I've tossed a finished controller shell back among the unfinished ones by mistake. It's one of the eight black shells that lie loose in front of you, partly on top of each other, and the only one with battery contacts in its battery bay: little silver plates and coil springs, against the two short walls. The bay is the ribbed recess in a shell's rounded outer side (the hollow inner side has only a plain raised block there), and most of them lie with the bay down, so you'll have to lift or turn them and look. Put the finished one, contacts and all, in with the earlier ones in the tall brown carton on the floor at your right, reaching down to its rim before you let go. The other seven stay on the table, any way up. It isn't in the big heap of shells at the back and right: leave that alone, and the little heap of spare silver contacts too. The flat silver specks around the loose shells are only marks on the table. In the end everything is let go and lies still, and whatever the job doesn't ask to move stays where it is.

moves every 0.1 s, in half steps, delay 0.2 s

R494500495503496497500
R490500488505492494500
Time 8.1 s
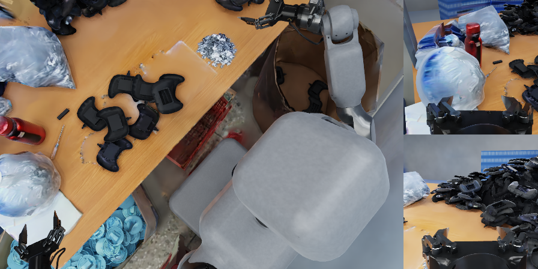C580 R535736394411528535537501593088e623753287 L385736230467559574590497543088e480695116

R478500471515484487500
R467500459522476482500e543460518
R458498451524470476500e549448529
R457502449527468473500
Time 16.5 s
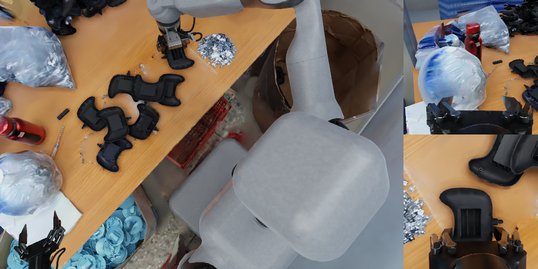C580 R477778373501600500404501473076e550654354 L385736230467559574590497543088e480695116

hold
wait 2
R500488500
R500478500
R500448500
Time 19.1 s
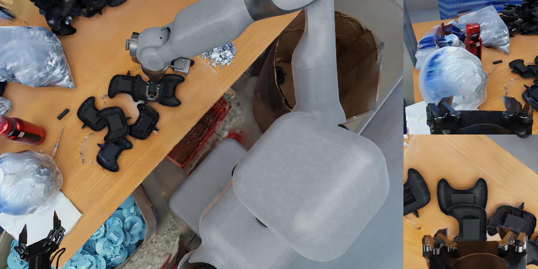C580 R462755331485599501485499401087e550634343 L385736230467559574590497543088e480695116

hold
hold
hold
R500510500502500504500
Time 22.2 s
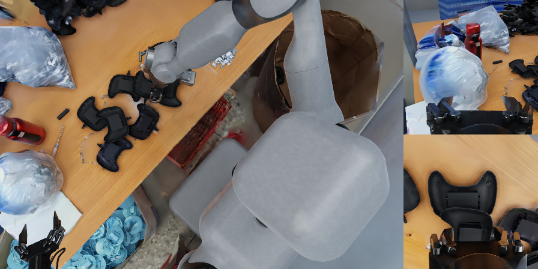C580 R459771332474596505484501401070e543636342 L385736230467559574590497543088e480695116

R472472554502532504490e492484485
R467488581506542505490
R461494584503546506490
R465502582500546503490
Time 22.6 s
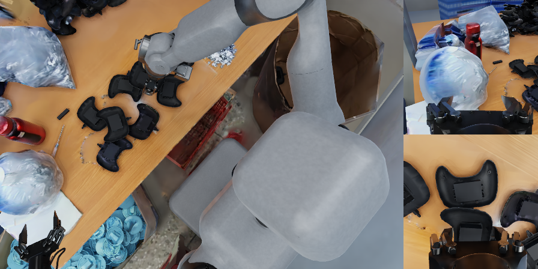C580 R456764339473596509468500405070e544632340 L385736230467559574590497543088e480695116

R462500585502546504490
R463500588501548501490
R464500586500548500490e468540514
R469518566499534501490e475550521
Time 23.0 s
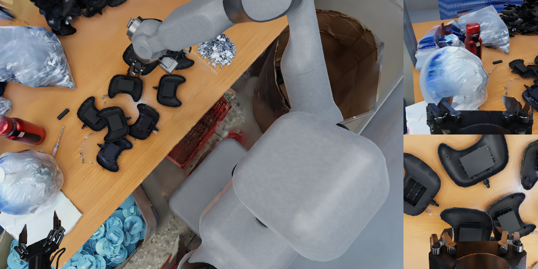C580 R449764356476595518438499421070e539636340 L385736230467559574590497543088e480695116

R476540541497522503490
R491554519500510500490
R496554504
R500542497e495536517
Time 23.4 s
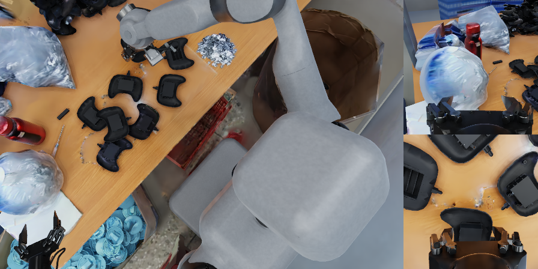C580 R444769368479595522423498437070e533644343 L385736230467559574590497543088e480695116

R500530497e501532517
R497516497
R497510497
R497504500
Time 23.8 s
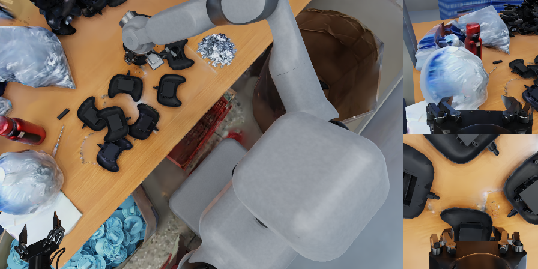C580 R444776368480595523422499437070e532650345 L385736230467559574590497543088e480695116

hold
R497500497
R497500497
R498500496
R498500496
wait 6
R500500500500500500519
R500500500500500500519
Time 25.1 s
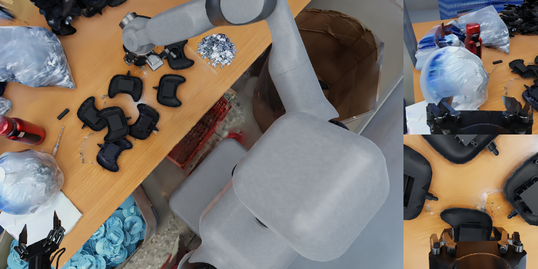C580 R444777368480595523422499437070e531651346 L385736230467559574590497543088e480695116

R500500500500500500517
R500500500500500500506
hold
hold
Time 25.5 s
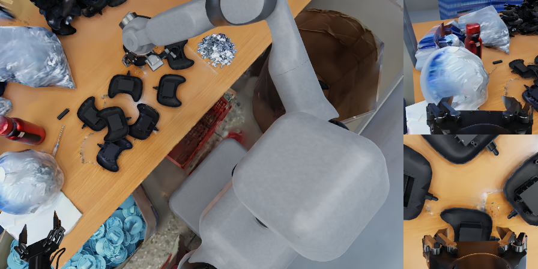C580 R444777368480595523422499437087e531651346 L385736230467559574590497543088e480695116

hold
R501490499
R504480496
R508454491
R514438488
R523438478496512502500e545468504
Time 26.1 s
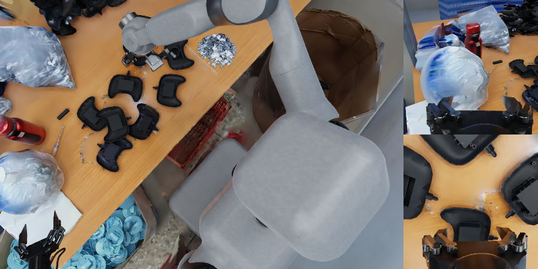C580 R444775367480595523422499437087e533649345 L385736230467559574590497543088e480695116

R534450466492522503500e550474508
R543470456487534505500
R547482448486540503500
R553490448484542499500
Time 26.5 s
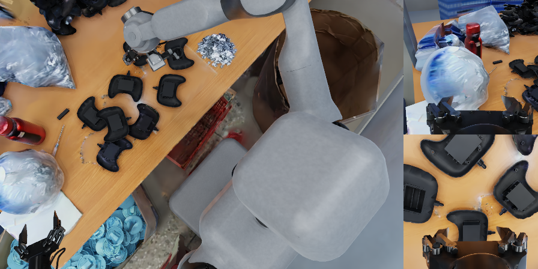C580 R449764362481596521415495447087e540643346 L385736230467559574590497543088e480695116

R550490448483544498500
R548488451483544495500
R549488453483542492500
R543488456481538491500
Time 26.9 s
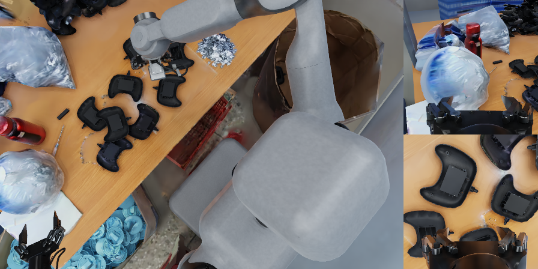C580 R459762352487598515403491478087e546640347 L385736230467559574590497543088e480695116

R542488457481536488500
R535490467485530489500
R526490475488524492500
R518494484491516495500
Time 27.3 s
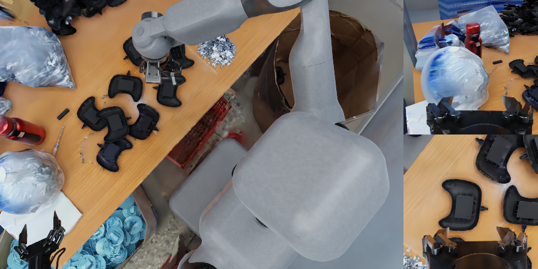C580 R469760343498600504400498506087e549640347 L385736230467559574590497543088e480695116

R511496491494510497500e507510507
R504498498
hold
hold
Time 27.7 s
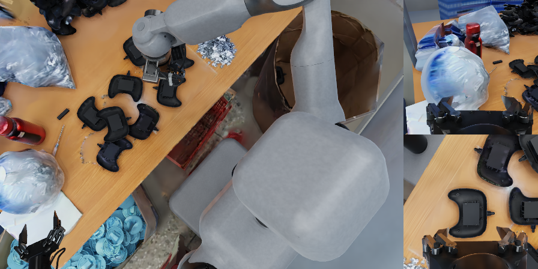C580 R472759339501600499401502516087e551640348 L385736230467559574590497543088e480695116

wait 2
R500510500
R500520500
R497544500
R497562500
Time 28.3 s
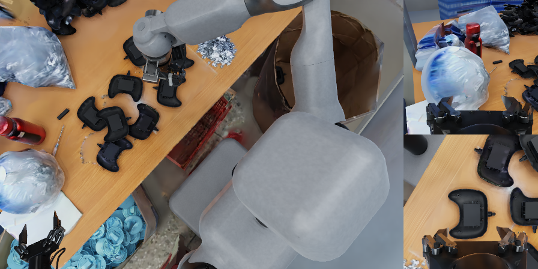C580 R472760339502600498401502517087e550642349 L385736230467559574590497543088e480695116

R503564500
R503552500
R501540501
R501534501
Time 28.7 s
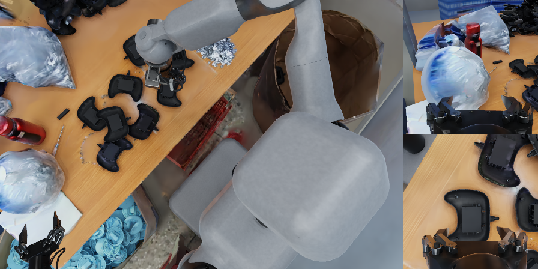C580 R472770339501600498401502517087e547646350 L385736230467559574590497543088e480695116

R500524503
R499516501
R499506501501500501460
R500502503501500501460
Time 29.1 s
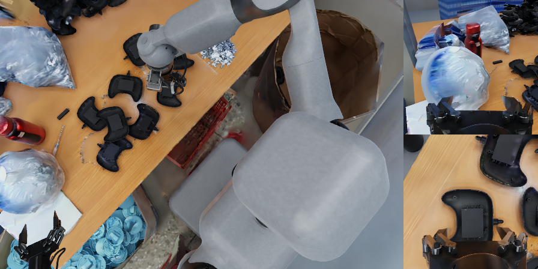C580 R472776339502600498401502517087e545649351 L385736230467559574590497543088e480695116

R501502501500500500460
R501502501500500500460
R501500501500500500460
R501500501500500500460
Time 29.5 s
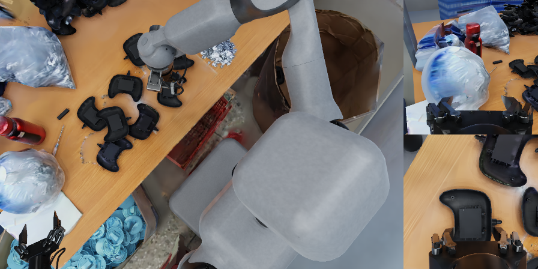C580 R471777339501600499401501517066e545649351 L385736230467559574590497543088e480695116

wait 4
R500492500
R500482500
R499454499
R497434497
R497424497497508503490
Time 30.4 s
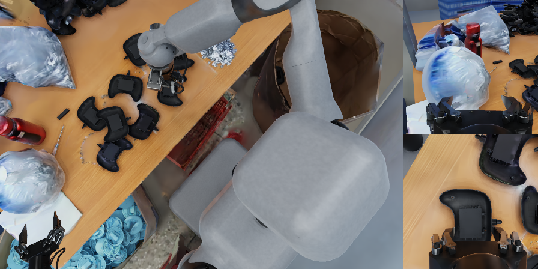C580 R472774339502600499401502517066e546648351 L385736230467559574590497543088e480695116

R503426494496518504490
R510434495492532506490
R512440492489540506490
R517446494485544508490
